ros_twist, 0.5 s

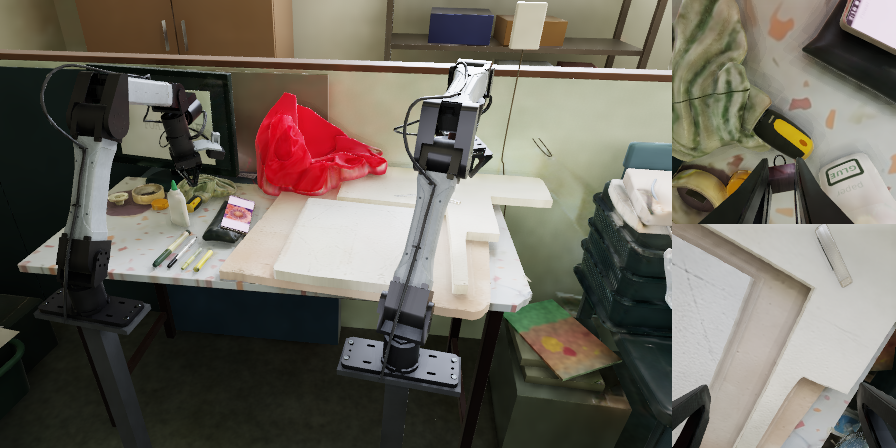R 450 -370 177, 16 8 -98, 50 -86 1, 98. L 440 308 91, 15 -5 -99, -77 -63 -8, 19. Camera -603 -332 630, 84 19 -50, 23 -97 1

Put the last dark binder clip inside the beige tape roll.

right_twist: {linear: {x: 0.000, y: 0.000, z: -0.001}, angular: {x: 0.00, y: 0.00, z: 0.00}}
right_gripper: {position: 0.098}
left_twist: {linear: {x: 0.015, y: 0.140, z: -0.001}, angular: {x: 0.12, y: 0.05, z: -0.28}}
left_gripper: {position: 0.013}
